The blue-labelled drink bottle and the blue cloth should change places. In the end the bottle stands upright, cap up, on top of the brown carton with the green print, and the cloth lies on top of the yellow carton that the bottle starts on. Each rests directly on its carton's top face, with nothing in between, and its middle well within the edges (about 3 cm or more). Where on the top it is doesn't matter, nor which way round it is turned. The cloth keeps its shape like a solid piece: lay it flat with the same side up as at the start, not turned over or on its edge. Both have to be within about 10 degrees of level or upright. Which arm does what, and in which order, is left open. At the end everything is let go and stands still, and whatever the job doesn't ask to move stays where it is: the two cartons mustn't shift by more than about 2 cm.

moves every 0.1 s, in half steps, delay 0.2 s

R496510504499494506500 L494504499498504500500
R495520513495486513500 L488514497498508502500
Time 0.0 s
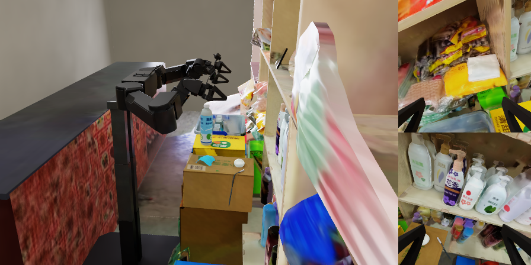C520 R529605634593535490500472404099e463597572 L543602746594532490479532408099e492596821

R489530513496480519500 L478518500496510502500
R486540516495476525500 L472530499496512504500e474512523
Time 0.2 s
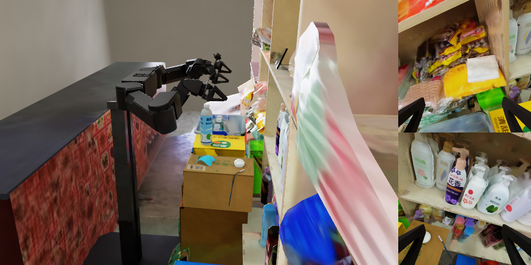C520 R529606636592539494506471405099e462597571 L543601745594531487477532408099e491596822

R486538516495476523500e468496487 L470532497497514506500e470514523
R488536515495478525500e475492491 L468530498496514504500
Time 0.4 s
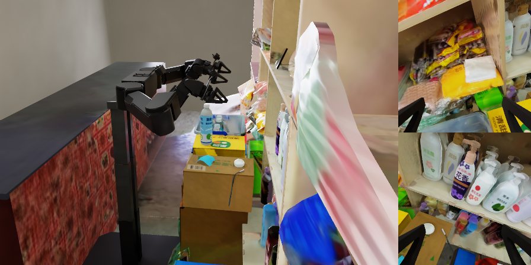C520 R528611638588547501518470406099e459598570 L541603744593531483473530408099e489597824

R489530511491478523500 L468530500494514505500
R495526513494478521500 L468532498497516506500
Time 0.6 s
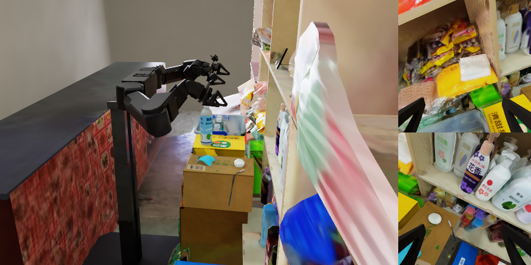C520 R525616641582556509530470409099e457598569 L538605744592531478468528409099e486599826

R497528508497480523500 L470524501496514502500
R497532508495480525500 L470526501496512504500
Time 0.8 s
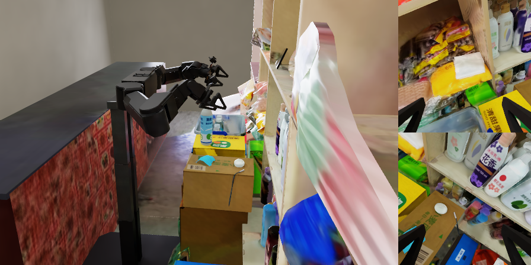C520 R524619643576563515541471414099e455598568 L536608743590532471462527411099e483601828

R499534508495480523500 L470528499496512504500
R497536510497480525500 L470526497494514505500
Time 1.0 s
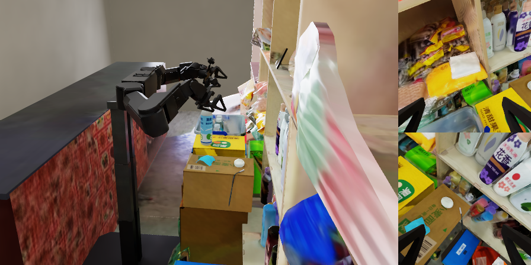C520 R523623645569570520552472419099e455598568 L533610743588533467458525413099e479602831

R495540511495478527500 L468530500497512506500
R495542513495478527500 L470524503496512502500
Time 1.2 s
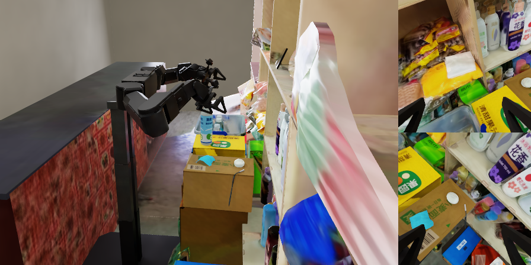C520 R522626647561575524560476424099e455598568 L531612742586533461452523415099e476603833

R496544517495478529500 L468528498496514504500
R494548521493476529500e532490514 L472528505496510504500
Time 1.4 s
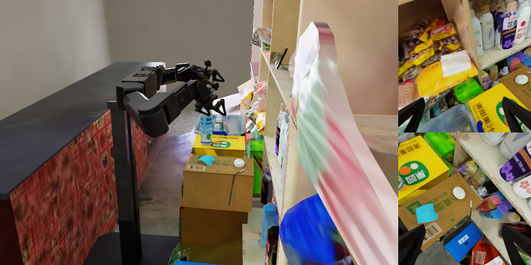C520 R521629648553581527569479430099e456598568 L528614741583533455447522418099e471604835

R496546521495478527500e534488516 L470528497497514506500
R496536517493478525500 L470528501497512506500
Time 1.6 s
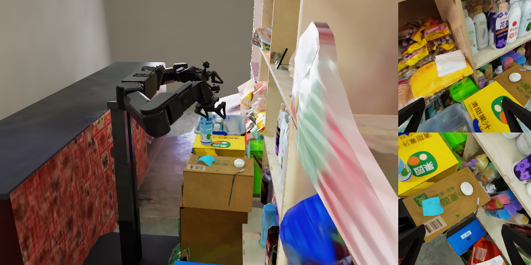C520 R519634650540587530577486438099e458598569 L526616741581532451444520420099e467604837

R498530518495476525500 L472526503496510504500
R498534520495476525500 L472530501498512504500
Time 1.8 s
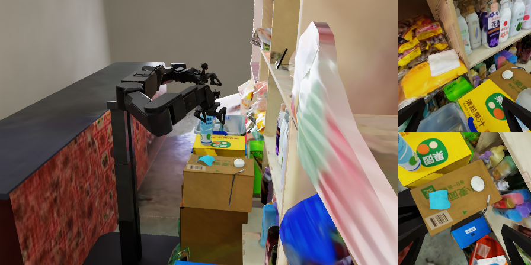C520 R518639652530590531583492445099e461598571 L523618741578532446439518423099e463604838

R500536516494472515500 L470530499497514506500
R496538517493466505500e530486519 L474532503497510508500
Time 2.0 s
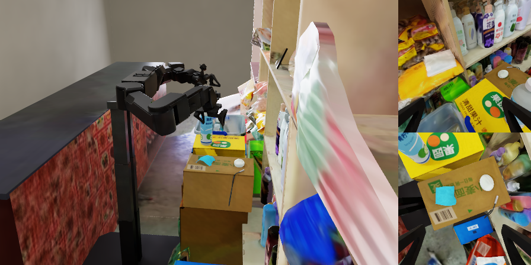C520 R517641654519593531588497453099e465598572 L521619740575531442435518426099e459603839

R494542515492466503500e528484519 L477532507499508506500
R497534512490466499500 L474536501499512508500
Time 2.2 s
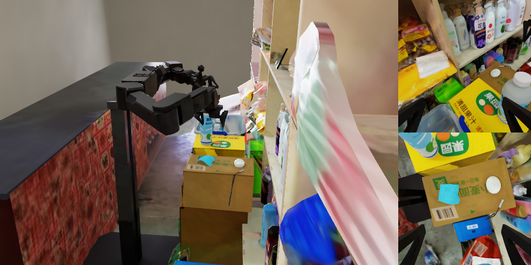C520 R516646656513594532594499466099e468597574 L518620739572530437431516429099e455602840

R502524518494466497500 L476540505499510510500
R498532518492466499500 L483538506497508508500
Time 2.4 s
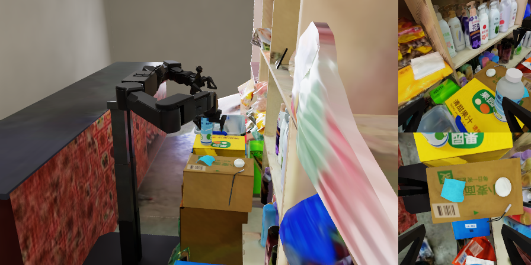C520 R515649657509595530598497478099e471597576 L514622738567530432427515434099e452600841

R496536519492466499500 L485538506497508508500
R492542519494464501500e537498528 L485538506499508508500
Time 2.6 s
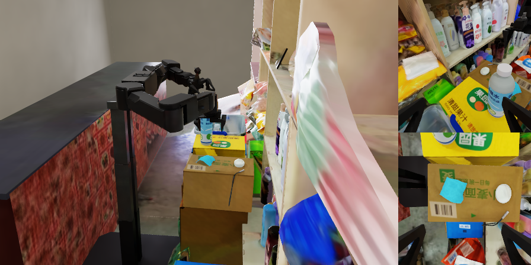C520 R515651658508596528599495491099e473597578 L512624738563529428423513437099e450599841

R492542517494464503500e537496528 L487538506499510508500
R495536513490466501500 L486540504499510508500
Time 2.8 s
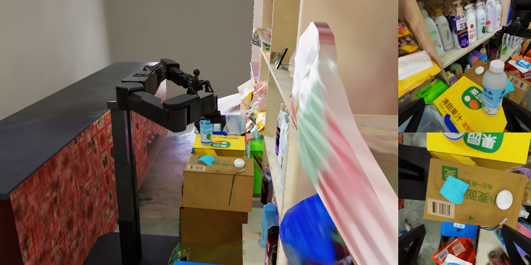C520 R513655661504596528600494505099e477597580 L510627737560529425420511441099e448599841

R502528518492466497500 L491540505499508506500
R496532519492464497500 L488542501499510508500
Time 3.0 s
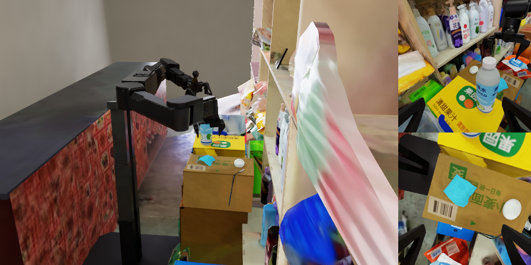C520 R512659662500597524598495518099e480598583 L508629736555528421417510445099e448598842

R492540519492464501500 L492544501499508508500
R488542519494464503500 L494542501499508506500
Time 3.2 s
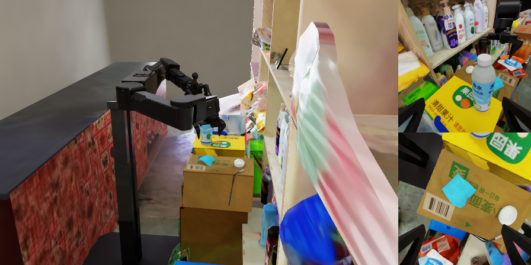C520 R512661663500598521595493532099e483598585 L506632735550528418414508450099e448598841

R492540519492466501500 L493544495499510508500
R492538519492466501500 L495542493499512508500
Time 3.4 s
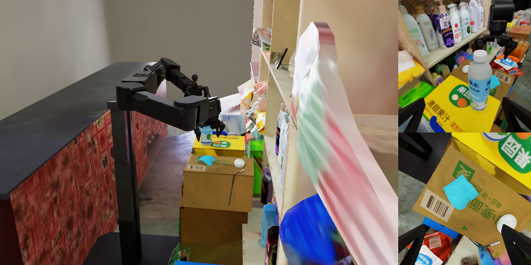C520 R511665665497598519589494545099e487600588 L505634735547527416412507453099e449598841

R492538521494464501500 L498542486497514506500
R490538521494464501500 L502542486497512506500
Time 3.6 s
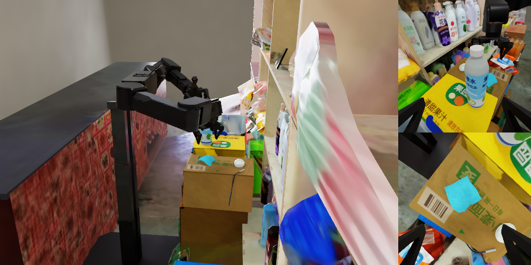C520 R510668666496599515583495556099e490602592 L504637734543527414410506457099e450599841

R492534521494468501500 L502542486497510508500
R492528521496472500500 L503536488497510506500
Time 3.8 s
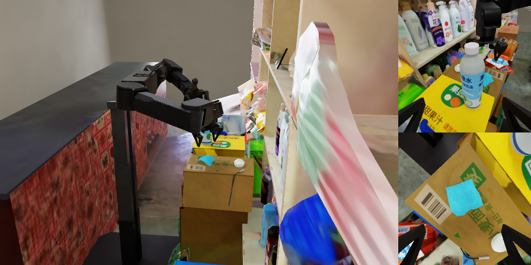C520 R509672668494599512574496567099e493605595 L504640733538526411408505461099e453601841

R496524517496478500500 L501532490499508506500
R495520513498482502500 L505532491501504506500
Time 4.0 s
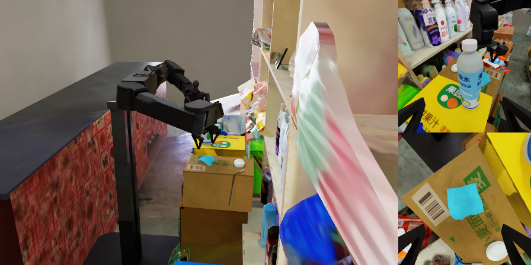C520 R508674669494599509567497574099e495608598 L504642732534525409406503465099e455603840

R497516512498484500500 L501530490
R497516510498488500500e512500519 L499528490
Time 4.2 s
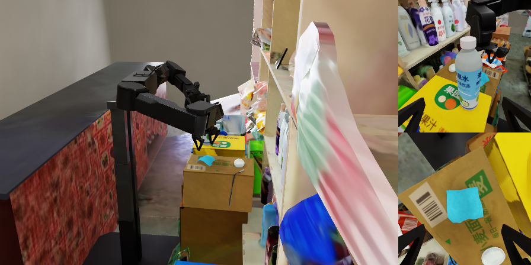C520 R508676670493600507561498579099e497609600 L505643731533525409406503466099e457604840

R495514511498486500500e514496521 L497526490
R494512505496484500500 L499526490500502504500
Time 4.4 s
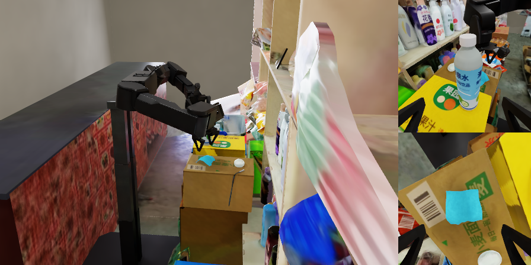C520 R508678672493599508558498581099e498610601 L505645730532525409406502467099e459605840

R501506508498488498500 L499524490
R501502508 L499520494
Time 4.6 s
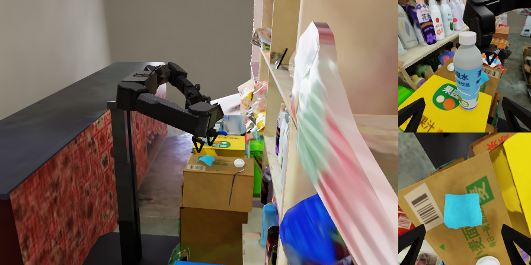C520 R507679671493600505554499584099e498611602 L505646729532525409405502468099e460606839

R498504504e505496509 L496518496
R498504502 L496516498
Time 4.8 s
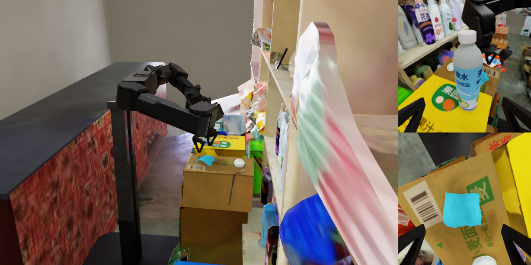C520 R507679672493600505553499585099e499611603 L506646729532525409405502468099e461607839

L496516498
L498514498
